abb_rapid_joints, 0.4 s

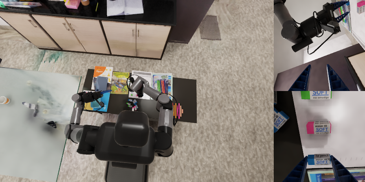R joints -77 -23 74 -62 -68 85 -121, 418 -81 55, 0 -18 -98, 100 -1 0, 44. L joints -4 41 4 -79 136 77 -56, 368 208 219, 37 -93 1, 36 13 -92, 29. Camera 63 -47 1266, 30 2 -95, 10 -100 1
T_ROB_R: MoveAbsJ [-76.6,-23.4,74.2,-62.1,-68.0,84.6,-120.7], vmax, fine, tool0;
T_ROB_R: g_MoveTo 44.0;
T_ROB_L: MoveAbsJ [-4.0,40.9,3.7,-79.0,135.6,77.0,-55.9], vmax, fine, tool0;
T_ROB_L: g_MoveTo 29.0;

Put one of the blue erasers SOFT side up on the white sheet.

T_ROB_R: MoveAbsJ [-75.0,-20.6,75.4,-56.9,-66.8,81.5,-122.6], vmax, fine, tool0;
T_ROB_R: g_MoveTo 32.6;
T_ROB_L: g_MoveTo 29.8;
